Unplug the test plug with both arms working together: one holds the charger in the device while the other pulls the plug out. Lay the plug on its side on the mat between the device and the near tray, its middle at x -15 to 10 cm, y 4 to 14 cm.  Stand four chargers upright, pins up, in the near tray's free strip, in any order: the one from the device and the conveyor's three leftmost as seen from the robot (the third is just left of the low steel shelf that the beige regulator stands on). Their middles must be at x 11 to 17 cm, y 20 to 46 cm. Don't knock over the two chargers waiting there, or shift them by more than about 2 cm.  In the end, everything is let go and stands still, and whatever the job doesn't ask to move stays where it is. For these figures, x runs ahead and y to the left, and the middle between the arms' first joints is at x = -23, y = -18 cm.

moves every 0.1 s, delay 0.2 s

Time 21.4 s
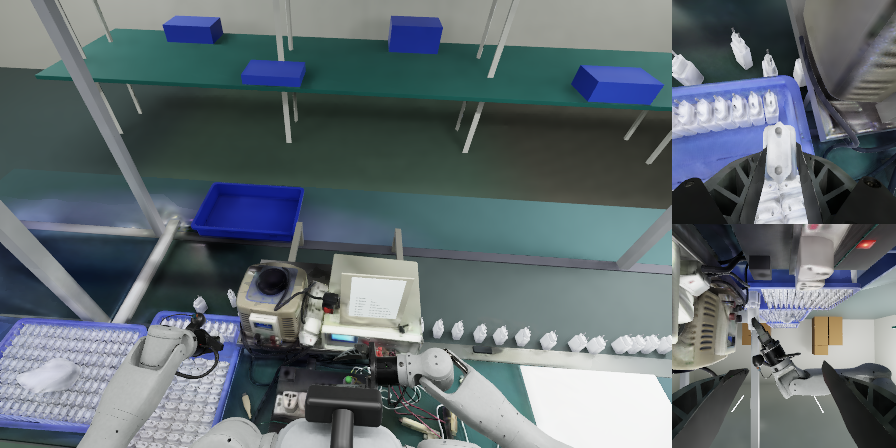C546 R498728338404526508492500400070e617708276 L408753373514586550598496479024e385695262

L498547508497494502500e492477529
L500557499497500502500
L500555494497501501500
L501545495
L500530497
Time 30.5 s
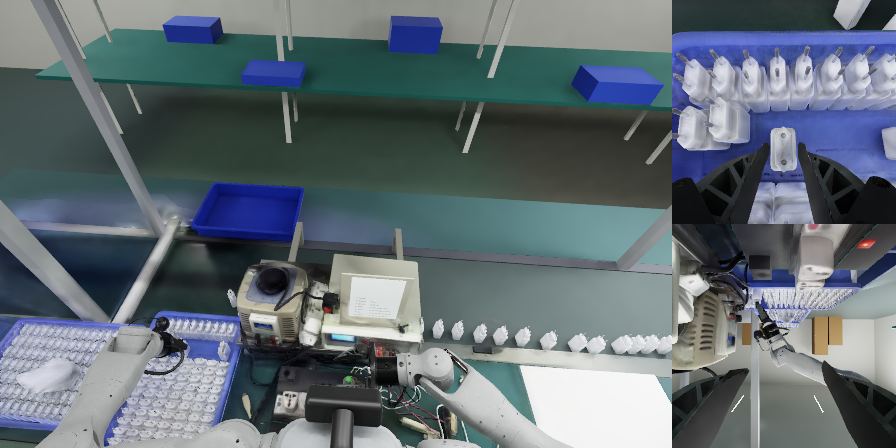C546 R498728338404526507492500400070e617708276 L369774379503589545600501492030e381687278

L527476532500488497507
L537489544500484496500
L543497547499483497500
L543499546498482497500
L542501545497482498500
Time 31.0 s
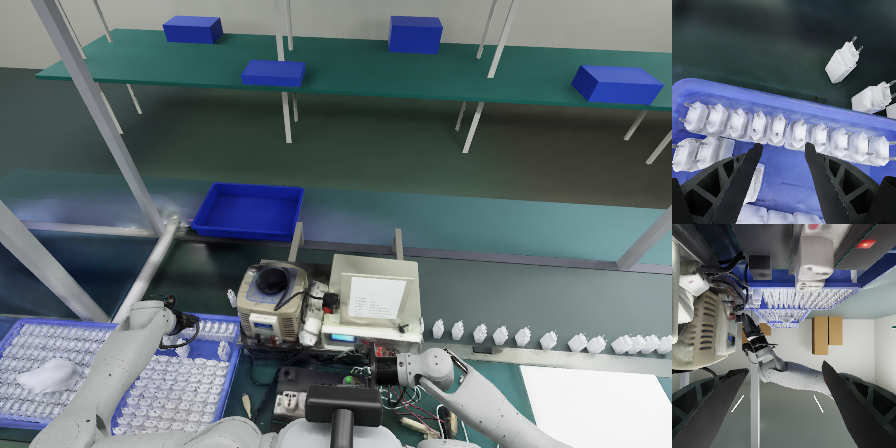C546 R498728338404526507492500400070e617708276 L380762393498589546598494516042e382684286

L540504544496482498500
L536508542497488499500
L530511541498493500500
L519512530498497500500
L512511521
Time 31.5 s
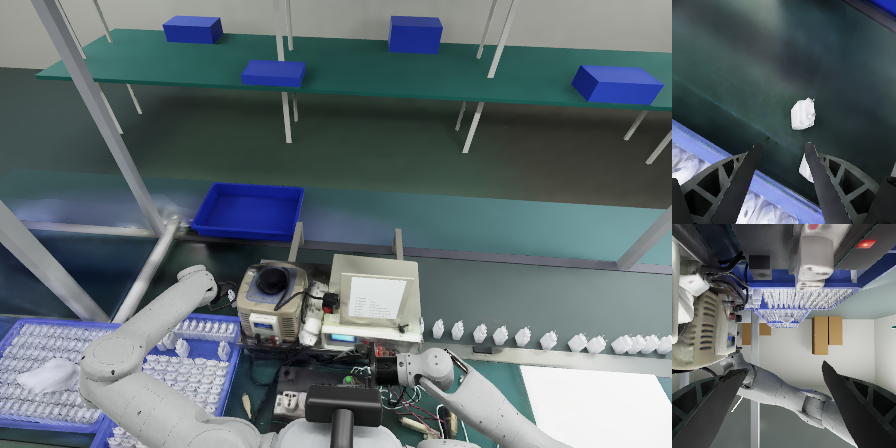C546 R498728338404526507492500400070e617708276 L398763417490591541588489546042e391671317

L505507510
L504503503e506496506
L502500501e503495502
L500498501
L501499501
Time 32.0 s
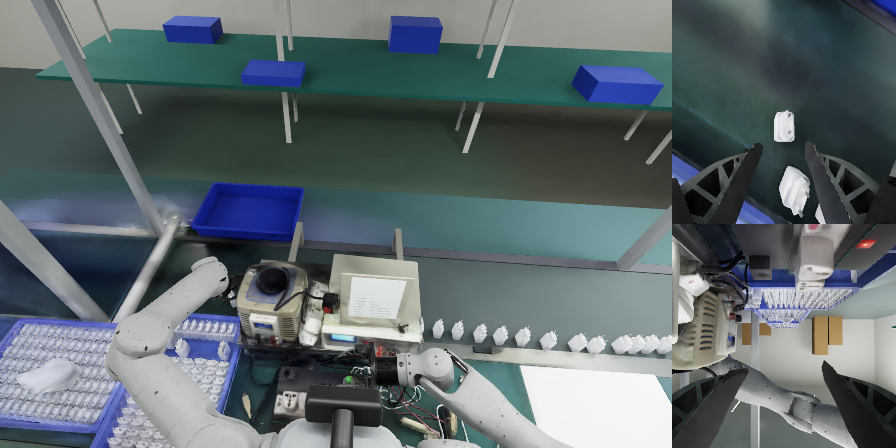C546 R498728338404526507492500400070e617708276 L401767424489591539587490548042e399671327

hold
hold
L500510504
L499521507
L496531509500499501500
L496535511
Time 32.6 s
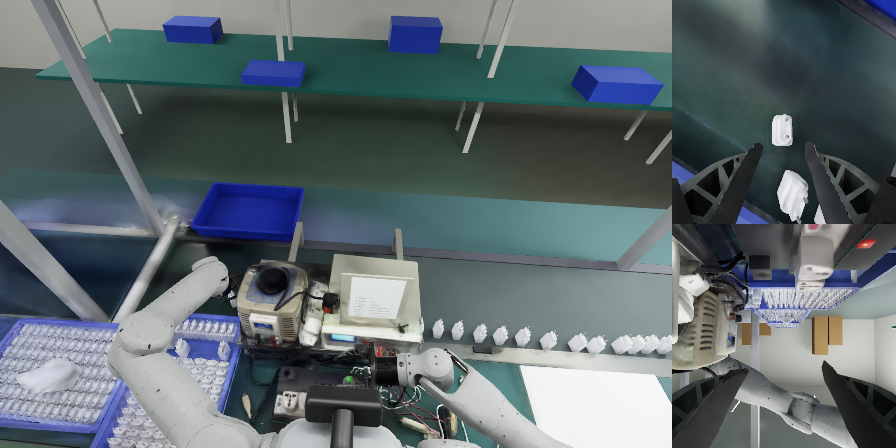C546 R498728338404526507492500400070e617708276 L401768425490591540587489547042e400671329

L498529508e521511519
L499522505e518507515
L497509503499500501460
L499504501499500500460
L499501500500500500472
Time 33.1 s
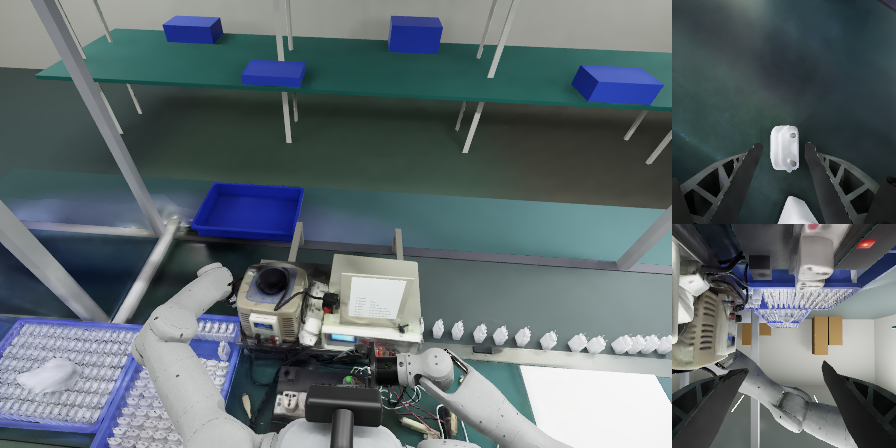C546 R498728338404526507492500400070e617708276 L400780430489591540587489548035e407677336

L500501499500500500487
L500501499500500500487
L499501499500500500487
hold
hold
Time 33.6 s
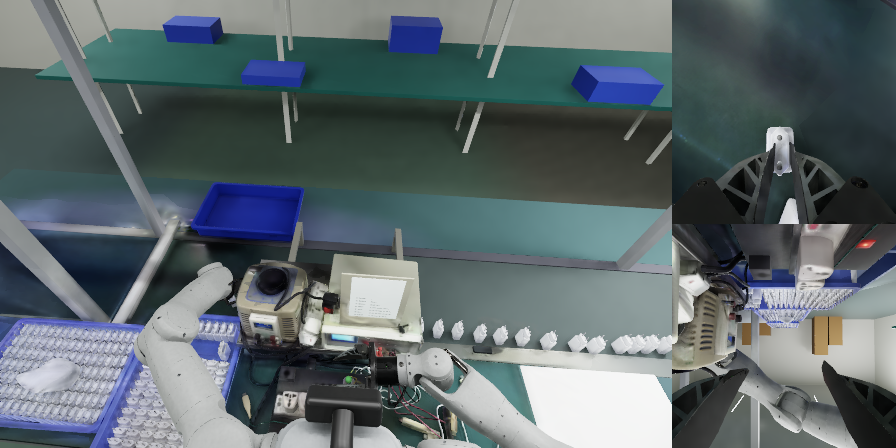C546 R498728338404526507492500400070e617708276 L400781430489591540587489548014e408677337

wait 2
L499487499500500501504
L498474498
L496450501
L494435501
L493429502
L493431500502501499500
L491440491501504500500
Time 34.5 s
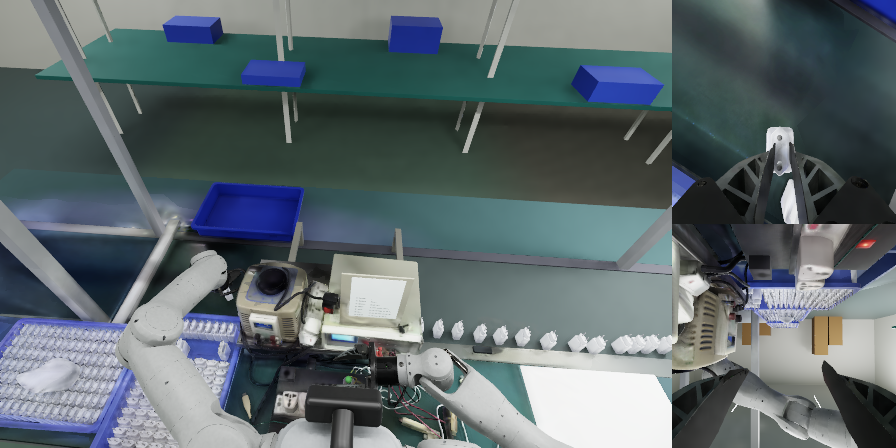C546 R498728338404526507492500400070e617708276 L399762428488591539587491548014e403668331

L490447484502506501500
L487459473501509501500
L485466466501511501500
L482477457501513502500
L482483451502516501500
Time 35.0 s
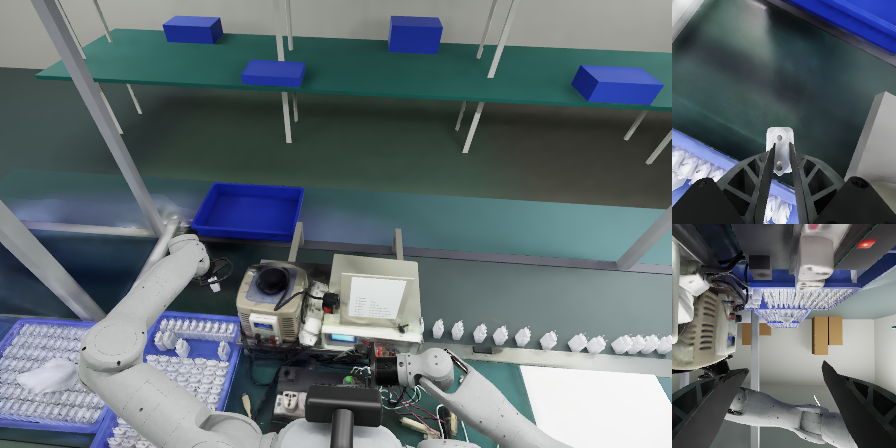C546 R498728338404526507492500400070e617708276 L394738418491592539593493537014e393661315

L487492459502513500500
L492497472502509499500
L493499475501509500500
L489496473502510501500e500471469
L485501465502513502500e505455464
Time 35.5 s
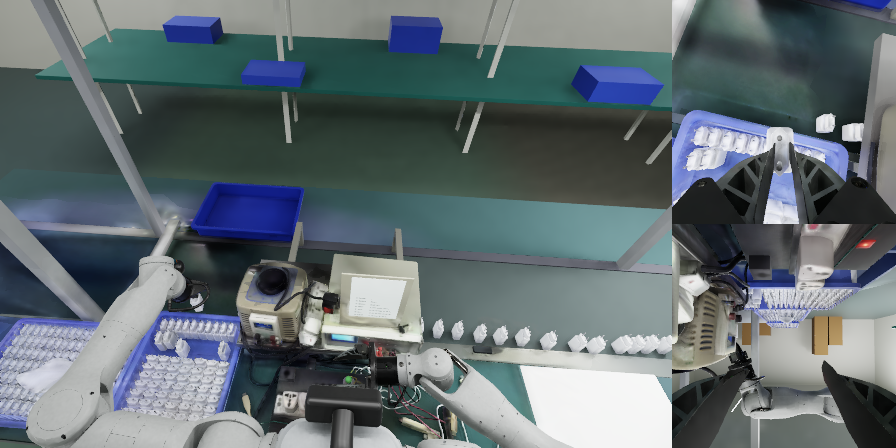C546 R498728338404526507492500400070e617708276 L388735398498592539599496515014e383670293

L479510455502514503500e510446461
L476523454500512503500e510457469
L479532461499508503500e507475482
L489542479499504502500
L496549490
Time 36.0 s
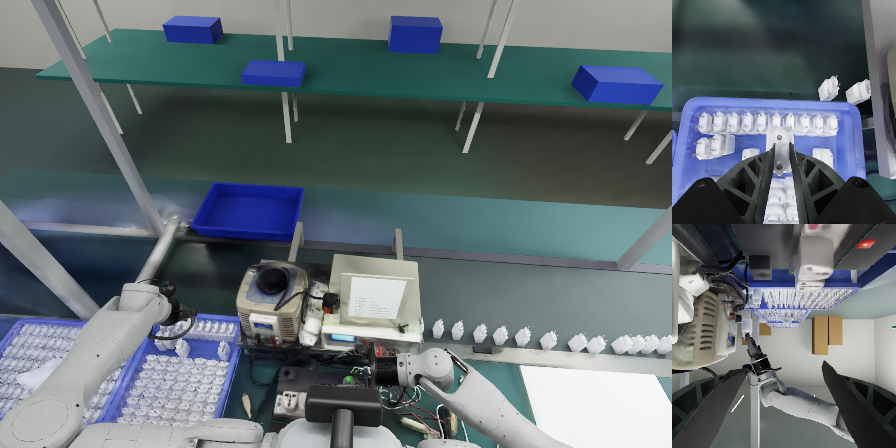C546 R498728338404526507492500400070e617708276 L383744382504591541600499494014e385657283

L500556495
L500558497
L501551498
L502544498
L501529499
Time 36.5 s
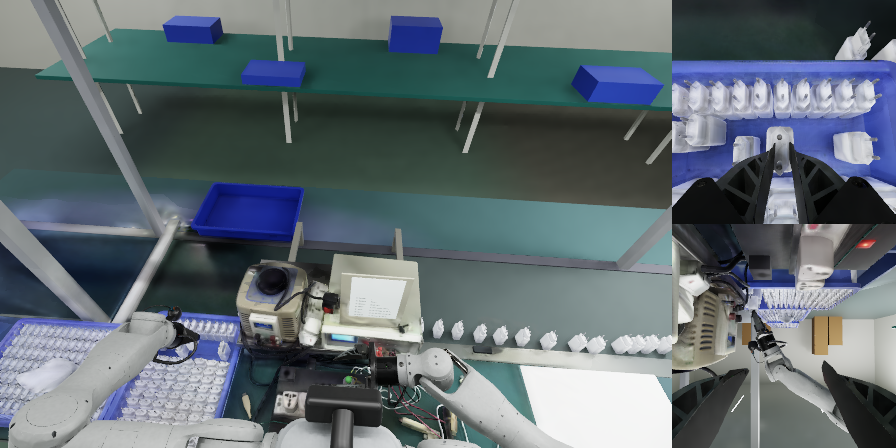C546 R498728338404526507492500400070e617708276 L382767380503591541600500492014e383664285

L500519499
L499508501
L499503501
hold
hold
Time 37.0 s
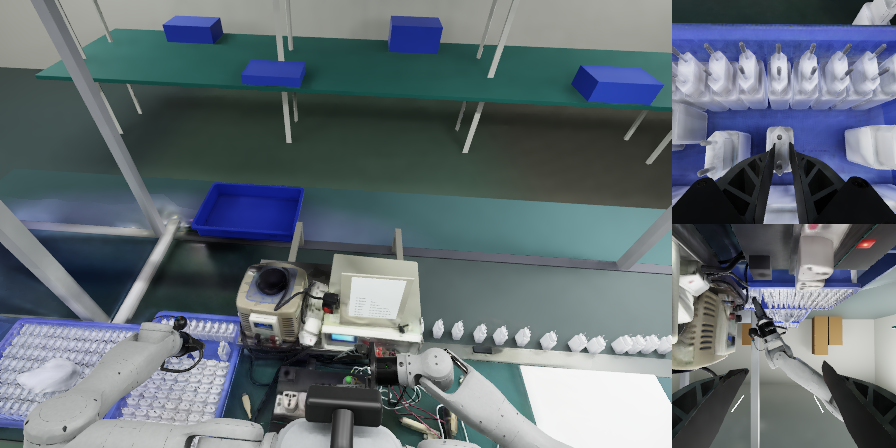C546 R498728338404526507492500400070e617708276 L382778379504592540600499492014e381672288

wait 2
L499500500500500500517
L500499500500500500517
L500499500500500500511
L500498500
L500481499494500501500
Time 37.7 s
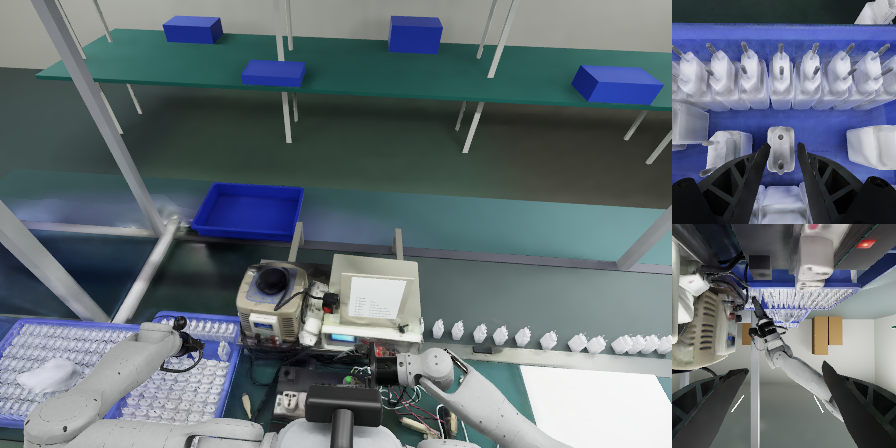C546 R498728338404526507492500400070e617708276 L382779379503592540600500493029e381672288

L500464497488500502500
L506455511489499500529
L512459518490498497529
L529476532495496492517
L537494534495493490500e522460558
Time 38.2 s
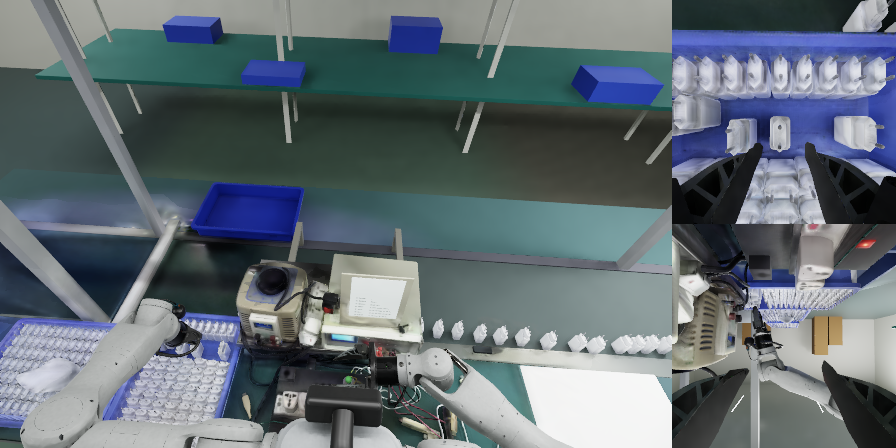C546 R498728338404526507492500400070e617708276 L383766379503597525600499494049e381674288

L544507537492492487500e533447575
L555500554493493485500e546432595
L558492574494494487500e558422613
L562488589495496489500e570417628
L552480593497498495500e575409629
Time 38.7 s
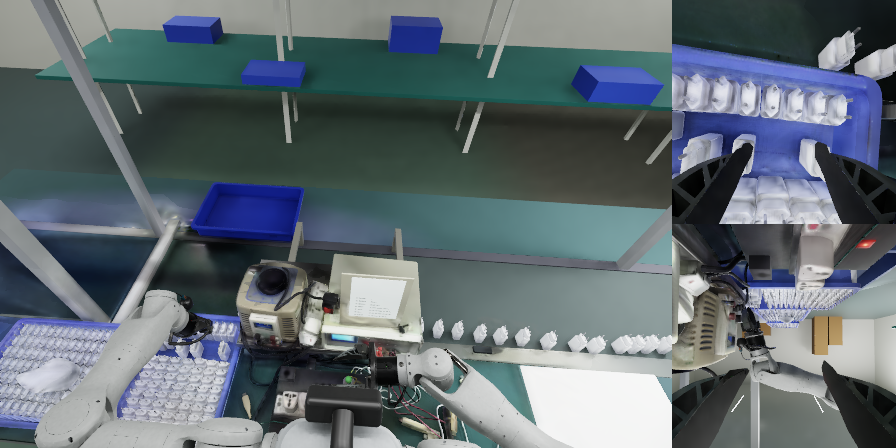C546 R498728338404526507492500400070e617708276 L393768384515596525599484505059e382683292

L537471593e578402624
L517462583502500507500e572397606
L496455571504500511500e564397586
L500500500500500500500
L500500500500500500500
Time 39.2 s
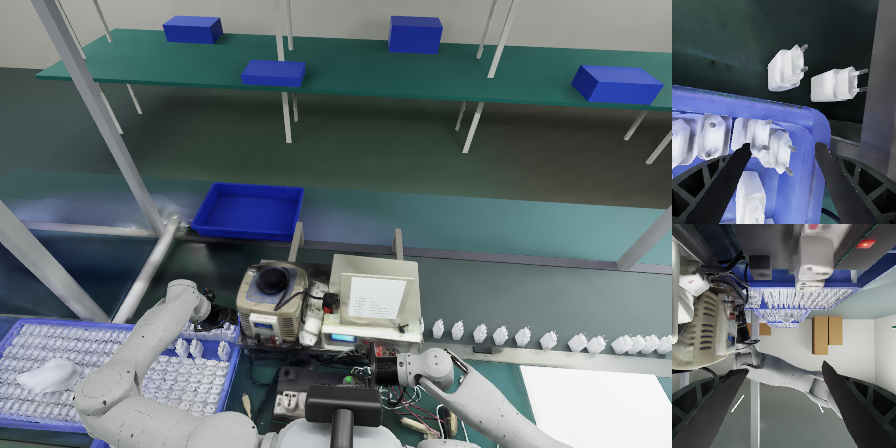C546 R498728338404526507492500400070e617708276 L410776394530594519594468509059e386687306

L491503490
L496503493
L499500497e499504496
L499501499e499505498
L499502498
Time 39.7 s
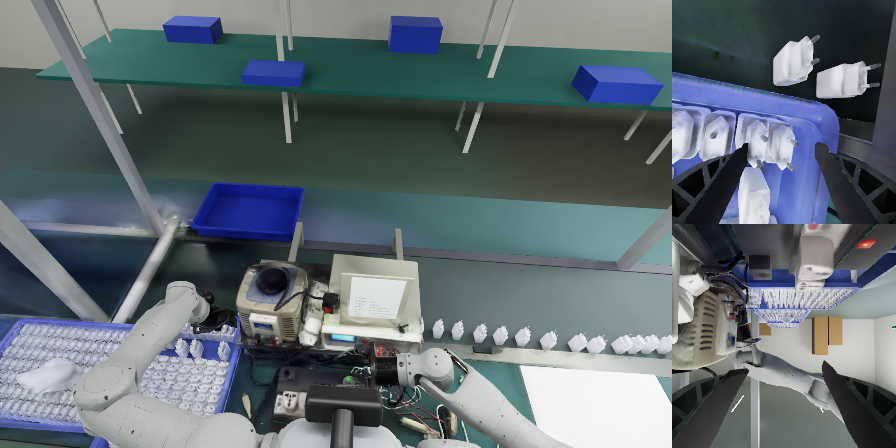C546 R498728338404526507492500400070e617708276 L409776394530594519594468510059e386686307

L499502497
hold
hold
hold
L498495499
